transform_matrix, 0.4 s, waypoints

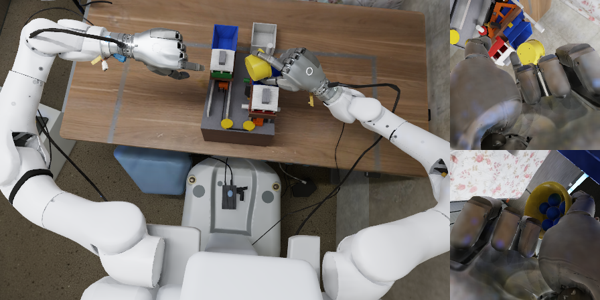R 494 -21 341, 44 81 -37, -33 -24 -91, 68, tips -71 -123 238, -69 -207 238, -29 -143 139, -8 -144 134, 11 -149 126. L 455 158 356, 32 -45 -83, 18 -84 52, 36, tips -66 144 221, -65 190 222, -33 153 124, -12 156 120, 8 161 112. Camera 107 43 1037, 20 2 -98, 8 -100 0
right matrix: 0.835 -0.328 0.443 0.494 -0.527 -0.241 0.815 -0.021 -0.160 -0.913 -0.374 0.341; gripper: 0.068; thumb: -0.071 -0.123 0.238; index: -0.069 -0.207 0.238; middle: -0.029 -0.143 0.139; ring: -0.008 -0.144 0.134; little: 0.011 -0.149 0.126
left matrix: 0.930 0.177 0.322 0.455 0.314 -0.838 -0.447 0.158 0.190 0.517 -0.835 0.356; gripper: 0.036; thumb: -0.066 0.144 0.221; index: -0.065 0.190 0.222; middle: -0.033 0.153 0.124; ring: -0.012 0.156 0.120; little: 0.008 0.161 0.112

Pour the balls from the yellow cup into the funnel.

right matrix: 0.819 -0.393 0.417 0.497 -0.500 -0.133 0.856 -0.026 -0.281 -0.910 -0.305 0.343; gripper: 0.024; thumb: -0.071 -0.122 0.238; index: -0.069 -0.208 0.238
left matrix: 0.930 0.178 0.322 0.455 0.315 -0.838 -0.446 0.158 0.190 0.516 -0.835 0.356; gripper: 0.038; index: -0.065 0.189 0.222
